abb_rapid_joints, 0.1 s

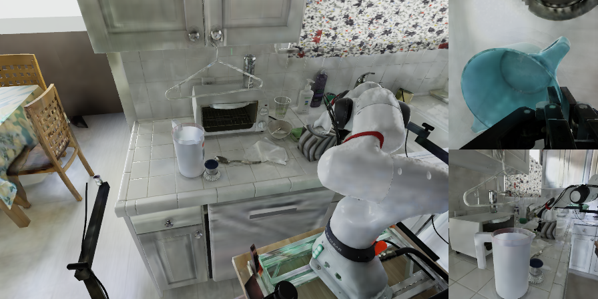R joints -40 79 -7 -52 35 134 -149, 592 -505 85, 28 14 -95, -96 13 -26, 4. Camera -216 437 925, 73 -26 -63, -34 -94 0
MoveAbsJ [-40.4,79.5,-6.6,-52.4,35.3,133.7,-149.1], vmax, fine, tool0;
g_MoveTo 4.3;

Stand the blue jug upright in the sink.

MoveAbsJ [-42.6,83.4,-4.2,-46.9,33.4,133.5,-148.7], vmax, fine, tool0;
g_MoveTo 0.0;
